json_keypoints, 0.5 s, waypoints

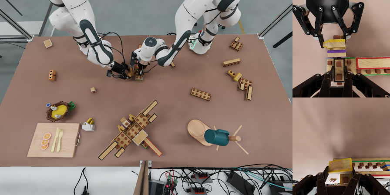R 296 -122 54, 5 71 -70, -100 7 0, 64. L 285 -46 64, -2 -26 -97, -100 9 -1, 32. Camera 827 28 939, -34 -2 -94, 0 100 -2
{"right": {"points": [289.5, -207.4, 138.5, 337.6, -125.2, 54.3, 254.0, -119.2, 54.2]}, "left": {"points": [286.8, -14.3, 180.2, 259.1, -43.4, 64.2, 310.5, -48.0, 64.5]}}

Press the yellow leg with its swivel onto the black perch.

{"right": {"points": [289.6, -202.4, 141.2, 317.8, -118.5, 57.4, 274.7, -115.3, 57.2]}, "left": {"points": [287.0, -14.3, 180.2, 274.9, -44.8, 64.3, 294.8, -46.5, 64.4]}}
